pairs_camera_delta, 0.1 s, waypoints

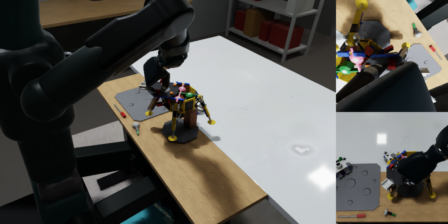R -38 -75 1024, 6 62 78, -97 -14 19, 15, tips -31 64 213, -23 97 206, -28 67 143, -46 80 131, -69 90 130. L -375 -203 1123, 93 10 -36, 35 -60 72, 17, tips 8 76 217, 2 114 213, 16 74 153, 34 84 140, 58 94 142. Camera 747, -1 -81 -58

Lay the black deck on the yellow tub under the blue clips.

R: position x=+9 y=+3 z=-3 rotation rx=-0.9 ry=+0.6 rz=+0.3 grip=-15 thumb thumb_x=+0 thumb_y=+0 thumb_z=+0 middle middle_x=+0 middle_y=+0 middle_z=+0 | L: position x=+0 y=+0 z=+0 rotation rx=+0.1 ry=+0.0 rz=-0.1 grip=+5 thumb thumb_x=+0 thumb_y=+0 thumb_z=+0 index index_x=+0 index_y=-1 index_z=+0
